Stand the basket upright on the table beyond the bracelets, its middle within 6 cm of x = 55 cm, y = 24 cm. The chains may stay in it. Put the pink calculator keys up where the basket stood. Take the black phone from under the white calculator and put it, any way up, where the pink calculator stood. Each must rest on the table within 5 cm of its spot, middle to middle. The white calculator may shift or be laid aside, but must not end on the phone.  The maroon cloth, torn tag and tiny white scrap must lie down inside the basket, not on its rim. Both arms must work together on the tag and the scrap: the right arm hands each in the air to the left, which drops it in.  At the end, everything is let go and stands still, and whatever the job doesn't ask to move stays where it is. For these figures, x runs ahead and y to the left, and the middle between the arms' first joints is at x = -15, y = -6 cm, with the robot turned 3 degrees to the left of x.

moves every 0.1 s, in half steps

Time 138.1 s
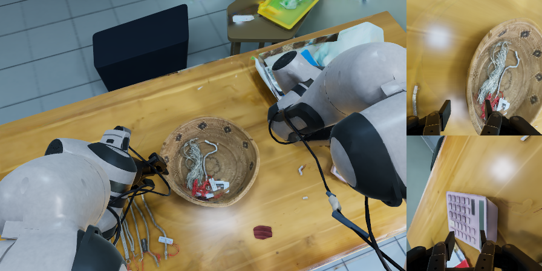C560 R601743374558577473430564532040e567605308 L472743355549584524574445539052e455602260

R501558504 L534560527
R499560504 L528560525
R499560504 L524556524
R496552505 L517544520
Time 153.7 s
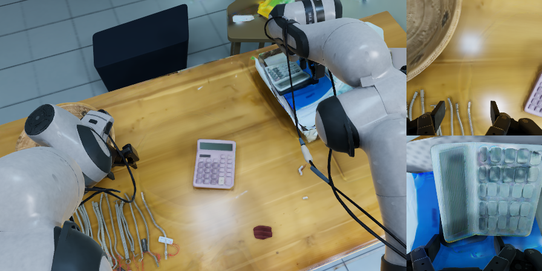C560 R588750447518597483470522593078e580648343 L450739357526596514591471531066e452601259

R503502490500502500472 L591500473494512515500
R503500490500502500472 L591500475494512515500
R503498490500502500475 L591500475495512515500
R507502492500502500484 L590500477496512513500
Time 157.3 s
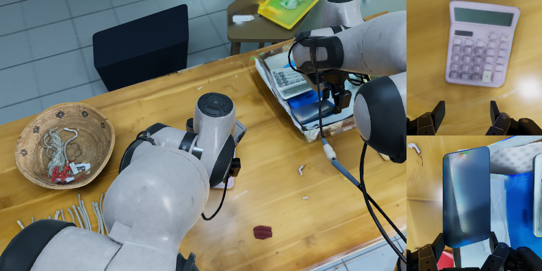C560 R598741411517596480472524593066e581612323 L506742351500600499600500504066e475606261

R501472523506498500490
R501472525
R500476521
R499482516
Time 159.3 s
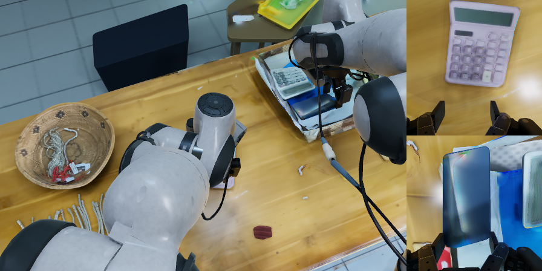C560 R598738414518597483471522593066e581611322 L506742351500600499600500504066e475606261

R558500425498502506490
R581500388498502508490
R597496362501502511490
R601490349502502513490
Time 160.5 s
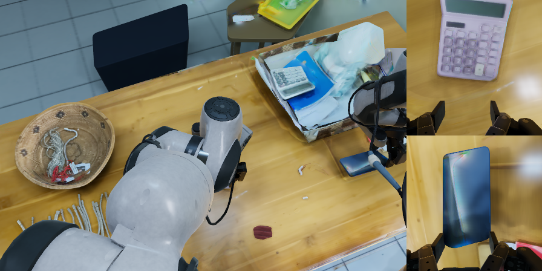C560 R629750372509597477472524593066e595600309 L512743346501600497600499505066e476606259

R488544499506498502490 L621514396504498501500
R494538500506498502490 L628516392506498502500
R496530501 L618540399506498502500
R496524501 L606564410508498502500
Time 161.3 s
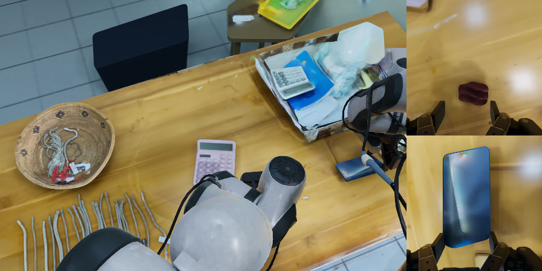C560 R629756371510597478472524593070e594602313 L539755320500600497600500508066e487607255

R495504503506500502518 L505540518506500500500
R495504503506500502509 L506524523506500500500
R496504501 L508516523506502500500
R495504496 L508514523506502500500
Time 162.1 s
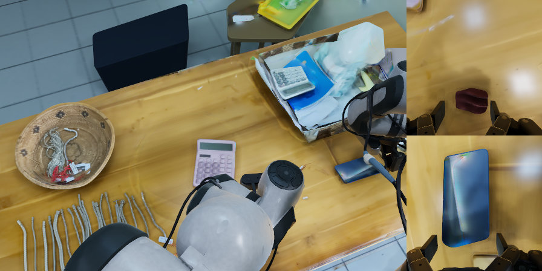C560 R628757372509598480472522593084e595603314 L540759321501600499600499507066e489609257

R498496499 L502508509
R498496499 L501504504
R498496499
R498496499 L501496498
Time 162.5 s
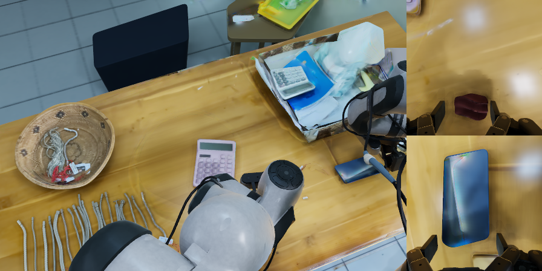C560 R628757372509598480471522593084e595602313 L540760323500600499600500507066e490611257

L501496496
L501496496
L499496498
L499496498
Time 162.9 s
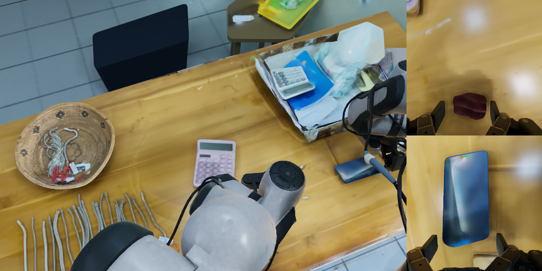C560 R628757372509598480471521593084e595602312 L540760323500600500600500507066e490611257

L496496499
L499496498
L499496498
L499496498
R500488500 L504502495
R500476500 L509506492
R500452500 L509510492
R501428496 L507512492
R504420495 L504516495
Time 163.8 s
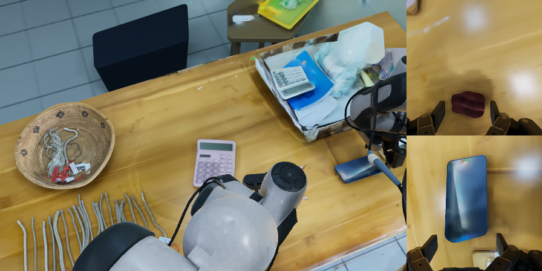C560 R627752373508598481471520593084e596600309 L541760322500600500600500507066e491611257

R506420493 L501518496
R505438491 L501520498
R503458488 L501522498
R503478488495502494500 L502520499
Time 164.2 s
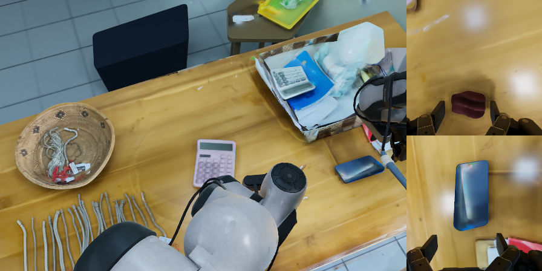C560 R627743373506598482470519593084e598596302 L541761321500600499600500507066e491611257

R503490488495502494500 L502518499
R505496491495502494500 L504518501
R506498493495502494500 L504516501
R506498493496502493500 L504514501
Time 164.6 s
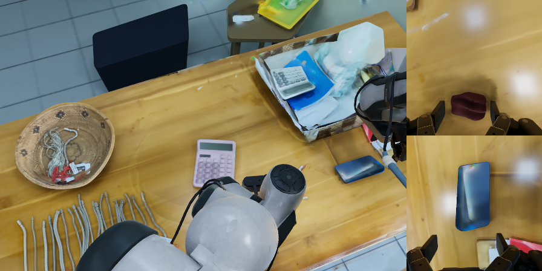C560 R627742372507598481470520593084e598595301 L541762321500600499600500507066e491612258

R506498495496502493500 L504510501
R505498497497502495500 L504508501500500500466
L504506501500500500466
R504498501 L504504501500500500469
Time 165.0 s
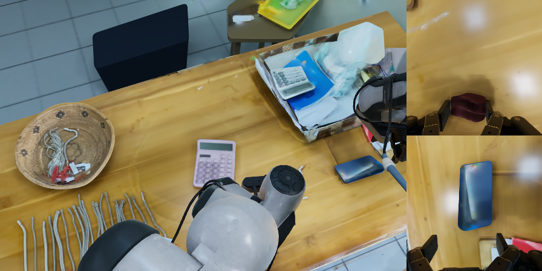C560 R628742371508598480471522593084e598595301 L541763322500600500600500507050e491612258

R504500501 L504504501500500500479
R503500503 L503506497498500499485
L502506499498500499485
L501506498498500499485
L501506498
L501506498
L501506498
L501506498
L501506498
L501506498
L501498498
L499490498
L499476498
L499464498
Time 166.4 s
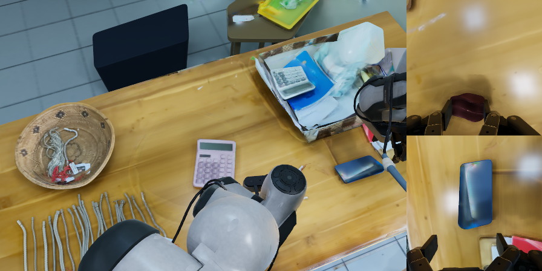C560 R628741372509598480471522593084e598595301 L542762322500600500600500507047e492612258

L497454497
L494452498
L490446497
L488444497
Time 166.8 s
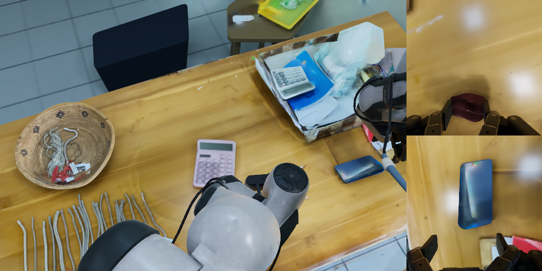C560 R628742372509597480471522593084e597595301 L543761322501600500600499506047e491612258

L487442496
L487440494
L485446494
L485448494
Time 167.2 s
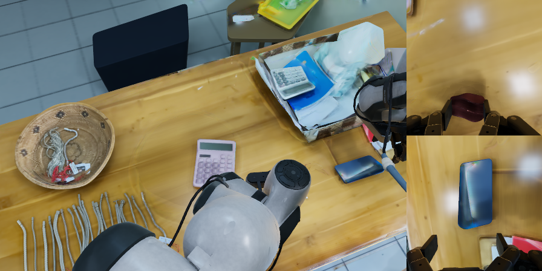C560 R628742372509597480471522593084e597596302 L543758322501600500600499507047e490610257

L485450494
L483454493
L484458491
L484460491
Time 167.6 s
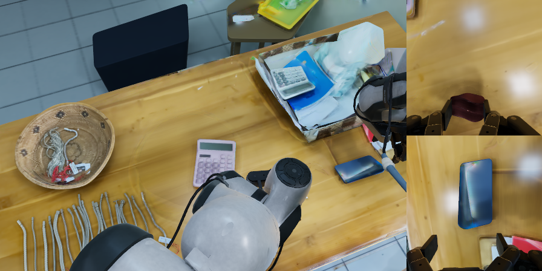C560 R628742372509597480471522593084e597596302 L543757323501600500600499507047e490610256

L484462491
L484462491
L484462491
L485464494
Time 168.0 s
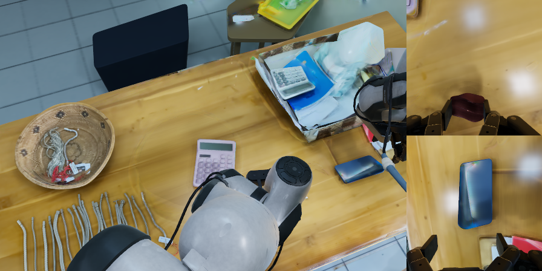C560 R628742372509597480471522593084e597596302 L543755322500600499600500507047e489609255

L487472494
L491482495
L495494496
hold
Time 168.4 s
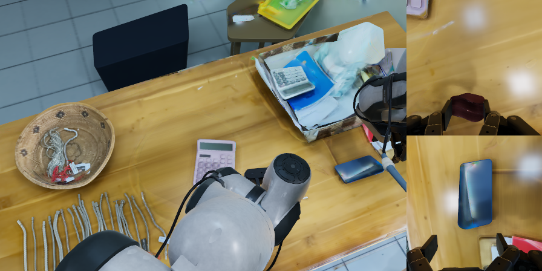C560 R628742372509597480471522593084e597596302 L541751321501600499600500507047e487606253

L500506500
L503506503
L503506505
L505504506
L505504506
L505504506
L505504506
L505504506
L487496515
L470488524502498501490
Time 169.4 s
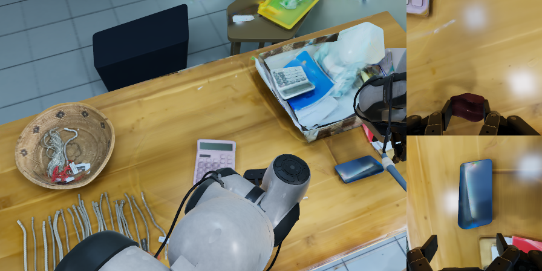C560 R628742372509598480471522593084e597596302 L540751321500600499600500507047e486606253

L429466548502496501490
L395446567502494501490
L367438577500494500490
L350436577
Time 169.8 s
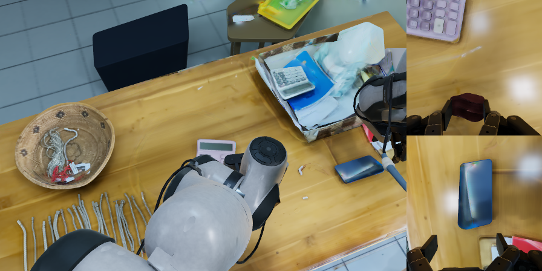C560 R628742372509598480471522593084e597596302 L527747332500600501599500512047e482604255

L345450571498496499490
L347466565496496499490
L350480562496496499490
L355486561494496498490
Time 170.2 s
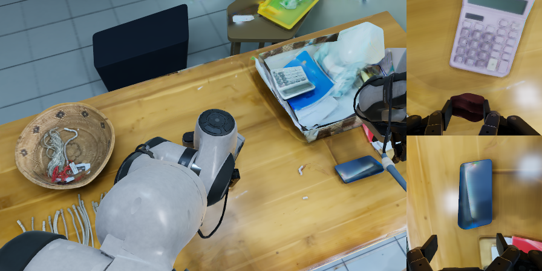C560 R628742372509598480471522593084e597596302 L502743345499600501599501515047e473603257

L359488567495496496490
L364488572495496496490
L365492577495496494490
L367498582495496494490
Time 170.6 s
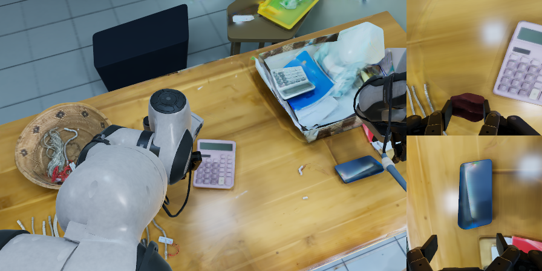C560 R628742372509598480471522593084e597596302 L476740357498600502598502519047e466604261

L367504584495494494490
L368506586495494494490
L369506589495494494490
L369506590495496494490
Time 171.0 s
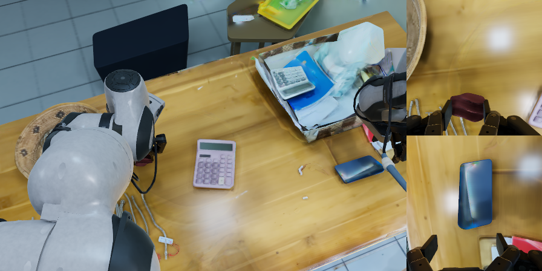C560 R628742372509598480471522593084e597596302 L456740368498600501597502523047e460608267

L368506592495496494490
L368506594496496493490
L369506597496496493490
L369506599496496493490
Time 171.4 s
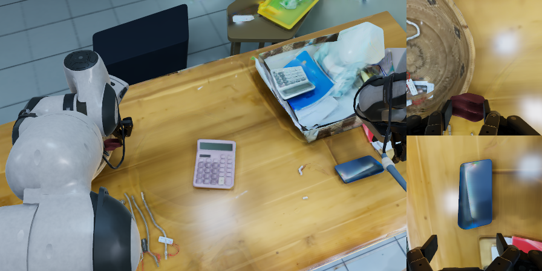C560 R628742372509598480471522593084e597596302 L434739379497600501596502527047e453616275

R490500499502512499460 L369508599498496493490
R482500499502522499460 L370512601498496493490
R459504496506546495460 L395530588498498493490
R440506493506566493468 L418548578498500493490
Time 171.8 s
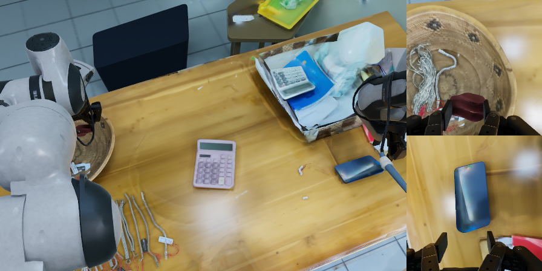C560 R626742372506598480483521596055e597596302 L413739391497600500595503531047e445627283

R426506490507578492478 L456574558498502491490
R416508488509584492488 L483592545498504491490
R414506487509588492500 L500590534498504491490
R415504485511588491500 L507580527500504492490
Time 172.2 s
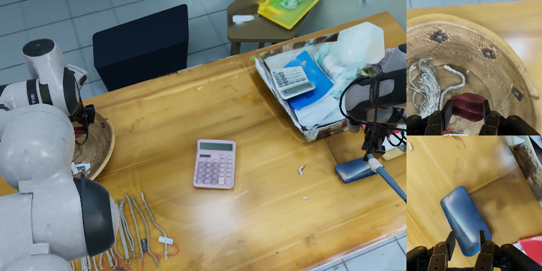C560 R615744372502598481524518595038e595595301 L407751395496600498595504531047e441639288

R417504484511590491500 L508558523503504490490
R417502484511590491500 L506538521503504490490
R416502481511590493500 L506520521505504491490
R418502482511590493500 L509508519505504491490
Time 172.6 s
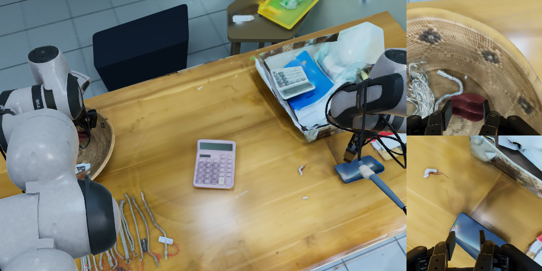C560 R603745371499599486563512576038e593594299 L406757395496600497595504531047e441645290

R418504482511590493500 L511504518505504491514
R418504482511590493500 L512504516505504491513
R418504482511590493500 L512504514503504490513
R418504482511590493500 L513506512503502490505
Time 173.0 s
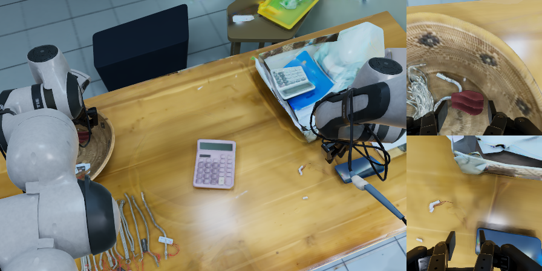C560 R592746370497600491591506542038e591594297 L407757397497600499595503531060e441645290

R418504482510590495500 L510492509502502492500
R418504480508590494500 L505476504
R420520481508590494500 L504442501
R420536481508588494500 L505412497
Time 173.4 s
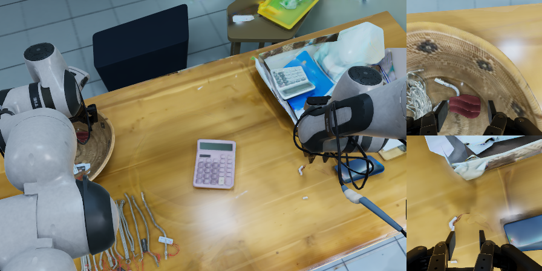C560 R580747369497600497600502499038e587594296 L407754399499600501595501530060e440645290

R434558483508570494500 L507400492
R452580486504552493500 L506398485
R476574489502532494500 L506420481
R493562494500518494500 L502442478
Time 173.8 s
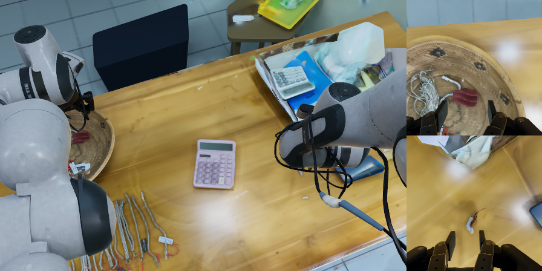C560 R572755367498600500597502475038e581596300 L407742401500600502595499530060e440640289

R502540501500510494500 L503468476
R502522507501508496500 L501482475
R500510506501506498500 L501490475
R498506506 L501490475
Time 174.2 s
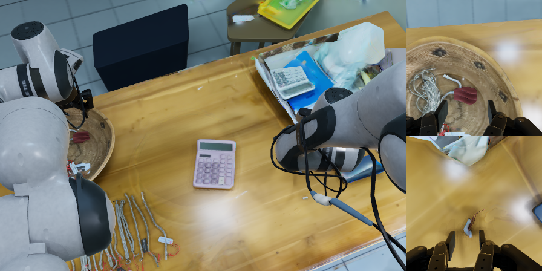C560 R572758367499600500596501473038e579598303 L407740401500600502595499530060e440639288

R499506504 L502490478
R499508502 L502490478
R500508500 L502488480
R500508500 L501490482
